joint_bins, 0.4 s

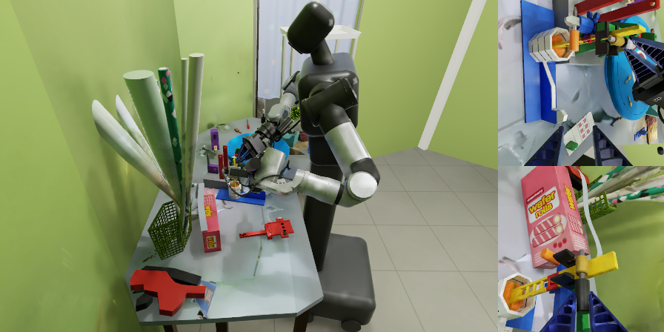R joints -36 -48 74 -118 38 19 -72, 317 82 175, 42 86 -27, 55 0 83, 13. L joints 26 41 20 -132 91 73 77, 230 202 187, 35 -69 -63, 0 -68 74, 27. Camera 58 1124 886, 17 -81 -57, -98 -20 0

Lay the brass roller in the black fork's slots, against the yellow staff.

136 131 123 132 135 124 129 0 128 128 128 128 128 128 128 68
